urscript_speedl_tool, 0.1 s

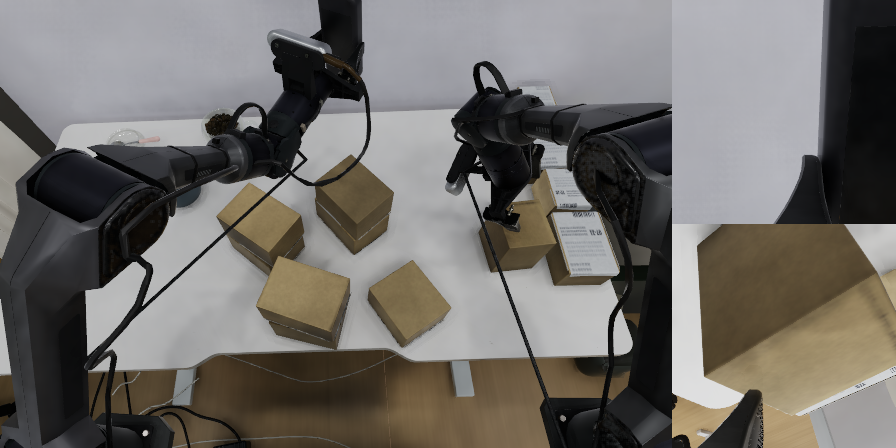R 303 614 378, 53 84 -8, 44 -19 88, 99. L -6 427 547, 46 -7 88, 89 0 -46, 62. Camera 770, -2 88 48, 100 3 0

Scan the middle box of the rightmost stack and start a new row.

speedl(in_tool([-0.003, 0.024, 0.007, 0.25, 0.13, 0.67]), a=5) # right
rq_move(1) # right
speedl(in_tool([0.000, 0.000, 0.000, 0.00, 0.00, 0.00]), a=5) # left
rq_move(141) # left
